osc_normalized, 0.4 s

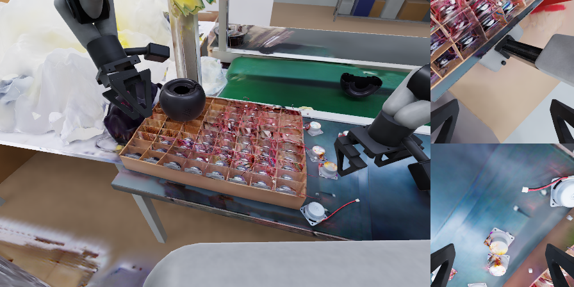R 335 -245 101, 1 0 -100, -24 97 -1, 89. L 396 209 204, -41 -37 -83, -62 -55 55, 89. Base. Camera 62 60 459, 70 0 -72, -1 -100 -1

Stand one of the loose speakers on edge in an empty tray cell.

[0.000, 0.000, 0.000, 0.000, 0.000, 0.000, -0.98, 0.000, 0.000, 0.000, 0.000, 0.000, 0.000, -0.98, 0.120, 0.042, -0.012]
